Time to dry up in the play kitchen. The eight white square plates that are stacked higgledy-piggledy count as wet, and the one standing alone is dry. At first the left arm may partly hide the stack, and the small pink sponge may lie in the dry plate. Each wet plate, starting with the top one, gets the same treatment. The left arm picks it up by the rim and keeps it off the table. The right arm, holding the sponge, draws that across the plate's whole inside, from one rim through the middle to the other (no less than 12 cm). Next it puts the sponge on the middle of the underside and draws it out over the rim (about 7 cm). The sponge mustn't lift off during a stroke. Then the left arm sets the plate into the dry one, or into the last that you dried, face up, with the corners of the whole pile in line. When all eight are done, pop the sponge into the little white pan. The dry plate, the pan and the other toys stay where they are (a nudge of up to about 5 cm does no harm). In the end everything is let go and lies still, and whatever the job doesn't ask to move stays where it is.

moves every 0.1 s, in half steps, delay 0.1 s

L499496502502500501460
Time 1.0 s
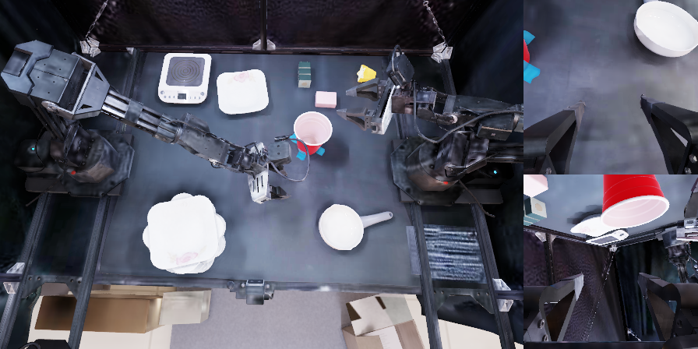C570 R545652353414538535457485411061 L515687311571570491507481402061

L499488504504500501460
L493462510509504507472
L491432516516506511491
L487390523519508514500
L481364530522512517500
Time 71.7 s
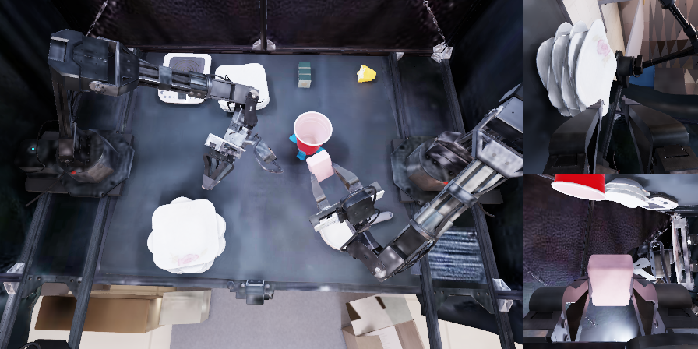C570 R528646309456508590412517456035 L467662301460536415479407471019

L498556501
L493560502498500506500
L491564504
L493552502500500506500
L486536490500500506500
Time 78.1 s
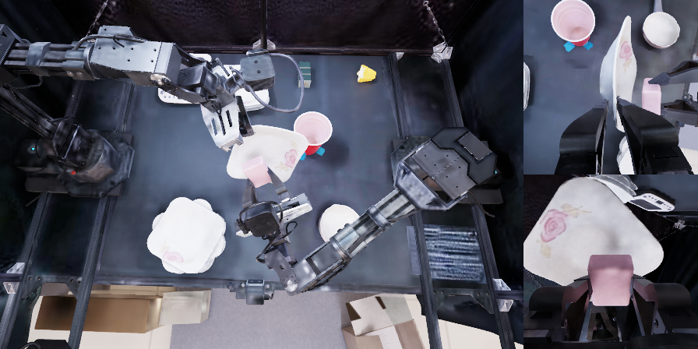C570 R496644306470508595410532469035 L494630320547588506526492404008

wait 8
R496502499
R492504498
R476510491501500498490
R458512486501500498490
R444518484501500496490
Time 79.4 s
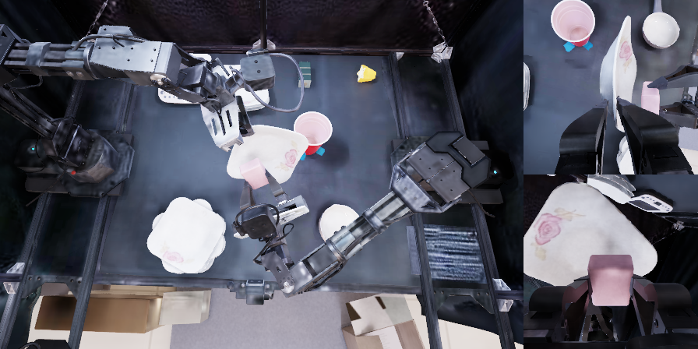C570 R493646305470508595411533469035 L494630320547588506526492404008

R437522482501500496490
R443520494
R455518506498500499490
R471510523
R482508532
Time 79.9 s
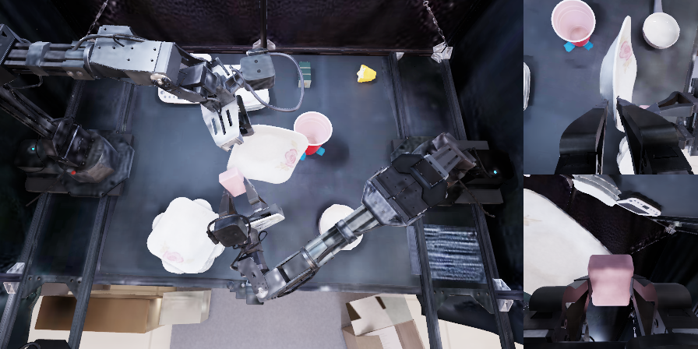C570 R482652304470508595412536469035 L494630320547588506527492404008

R490502526
R496500520
R504494514
R510488515 L499500496
R521480521
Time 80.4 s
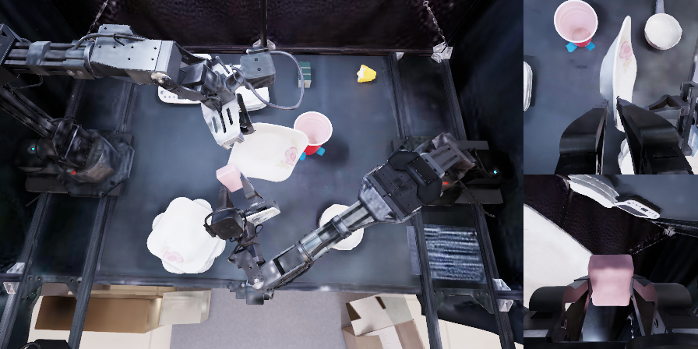C570 R481654307469508595412536469035 L494630321547588507527493404008

R531474523 L499500496
R536470527 L500500494
R538472527 L498500491
R540474536 L498500491
R538480542 L498500491
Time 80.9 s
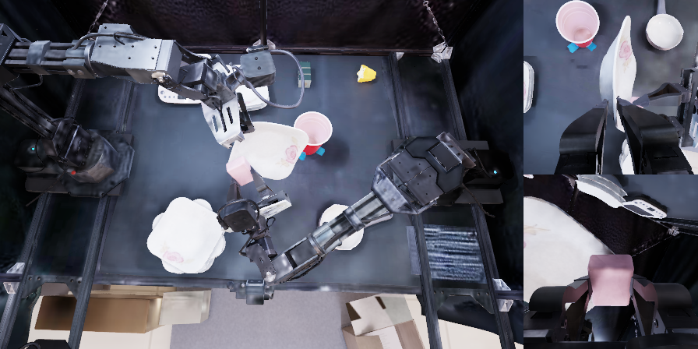C570 R487652310469507595412536468035 L494630322547588507527493404008

R538484548 L500500494
R537486552 L500500494
R538484550 L500500494
R539484546 L500500494
R541484539 L499500496
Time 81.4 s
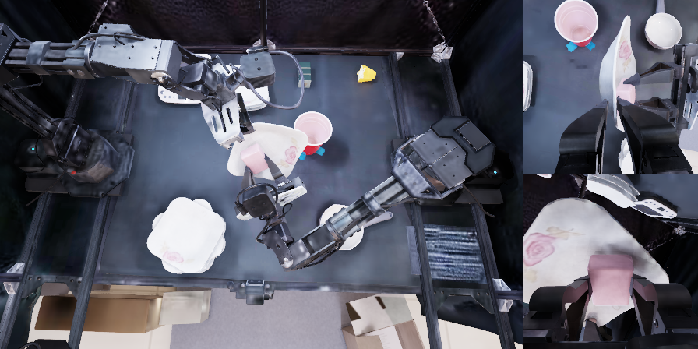C570 R495650316468508594412535467035 L494630321547588506527493404008

R543482533
R542480527
R544478521
R547474509
R549472502
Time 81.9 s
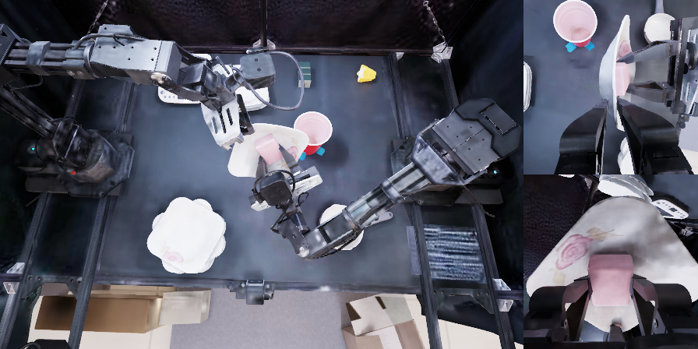C570 R503646320468508594412535468035 L494630321547588506527492404008

R550470500
R549470495
R548472501
R548476507
R546478513
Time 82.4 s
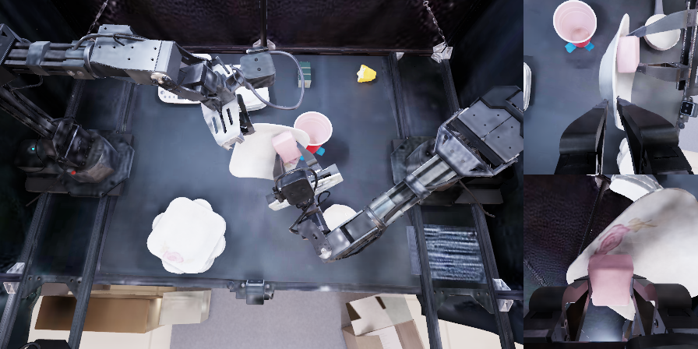C570 R511641319468508595412535468035 L494630321548588506527492404008

R546482515
R537486517
R527492516
R520492502
R518488488
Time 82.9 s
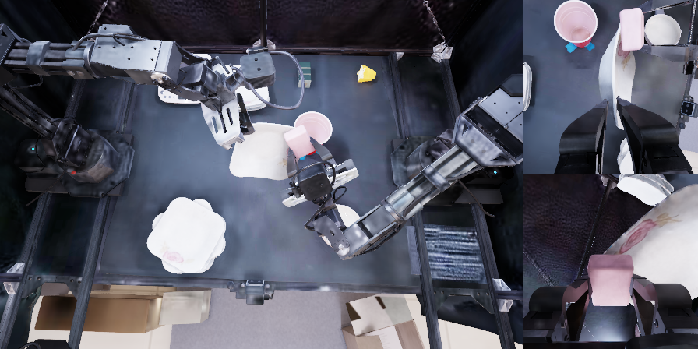C570 R517638320468508594412535467035 L494630321547588507527492404008

R524490453504498501490 L500502500504512501494
R530490423507492504490 L499504504510522503494
R542498398512482508490 L498506514519546505494
R550508390518476511490 L495512526529566508494
R545510407516478511490 L495512534533580507494
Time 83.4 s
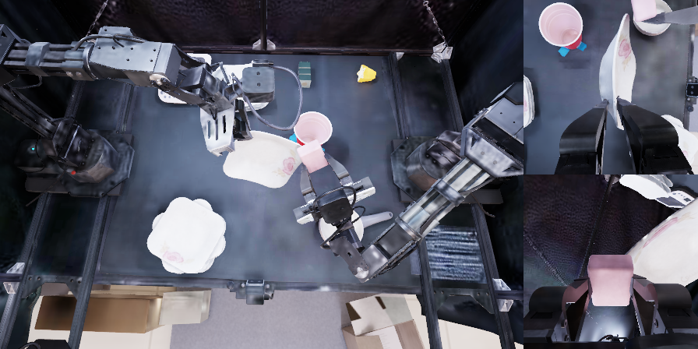C570 R524636309464502593412533465035 L493631318546589501502500400008

R541510430515482506490 L494514544535586508494
R525506463510490503490 L496514545534590504494
R513506483506496500490 L495516540532592503494
R506506493 L496512536530592498494
R504506495 L498512535528592496494
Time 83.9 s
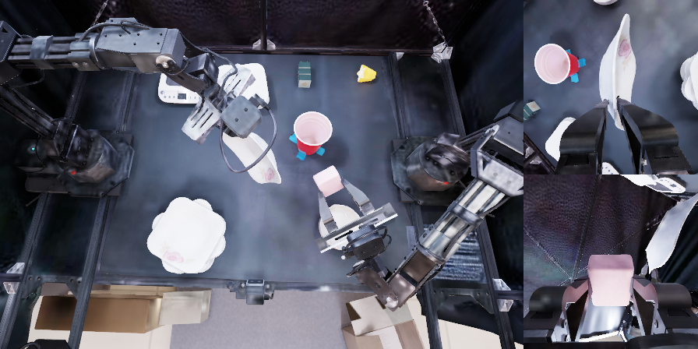C570 R530637298456494590414530460035 L490633320541591492431525432008

R499506496 L498510535527592493494
R495506496502496499490 L498508535526592491494
R470512510503494503490 L499508531525592486494
R447516524505490504490 L499508531523590484494
R418524547507488504490 L498508529524590482494
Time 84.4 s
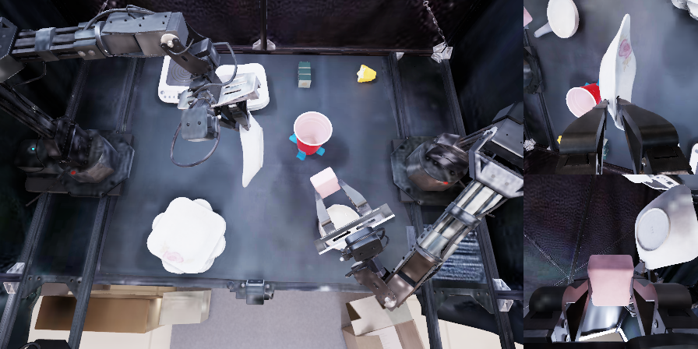C570 R527638298453492588415530457035 L489633323538590480410541512008

R401530563507486504490 L501506527523590477494
R400536567506486502490 L501504527522586475494
R404536566507484498490 L499502525520582474494
R429530553505486497490 L499504527514558481494
R450524538505490495490 L499506525508538488494
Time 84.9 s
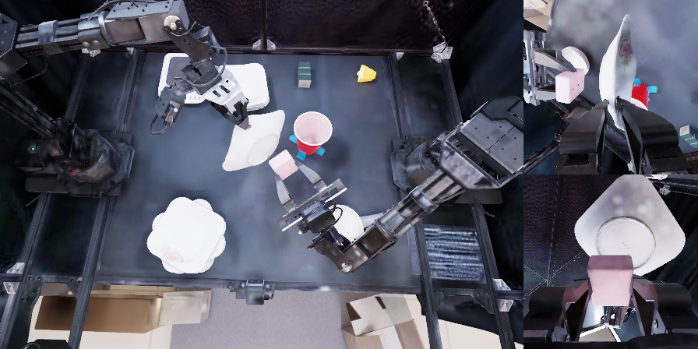C570 R507644311445488582419529450035 L489633324537587469454547576008

R474514520503494497490 L502508523504516495494
R488510507 L502510523
R497506503 L502512523
R499506502 L502512523499494504494
R501504504 L502510523497494503494
